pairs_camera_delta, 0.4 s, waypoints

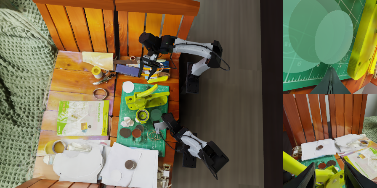R 15 -87 1232, -36 93 -6, -93 -35 8, 43. L 142 131 1525, -31 -41 86, -33 -80 -49, 0. Camera 1531, 0 -22 -98

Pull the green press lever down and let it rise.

R: position x=+0 y=+1 z=+0 rotation rx=-0.3 ry=+0.2 rz=+0.0 grip=+1 | L: position x=+0 y=-24 z=+9 rotation rx=+3.4 ry=-3.3 rz=-3.7
